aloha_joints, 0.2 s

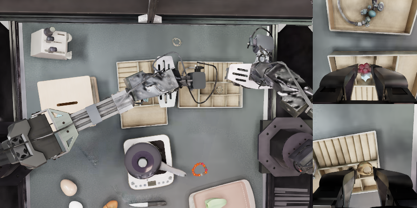R joints -50 -2 36 -1 56 51, 225 -282 75, 0 -1 -100, -17 -99 1, 27. L joints 24 47 -33 1 76 17, 221 -38 47, -1 2 -100, -100 -6 1, 21. Camera 211 39 868, -7 -7 -99, -1 -100 7
[0.417, 0.818, -0.582, 0.012, 1.324, 0.294, 0.39, -0.872, -0.041, 0.625, -0.022, 0.980, 0.887, 0.48]

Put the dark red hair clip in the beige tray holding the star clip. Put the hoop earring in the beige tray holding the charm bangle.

[0.413, 0.809, -0.546, 0.011, 1.291, 0.288, 0.00, -0.832, -0.059, 0.696, -0.018, 0.946, 0.773, 0.00]
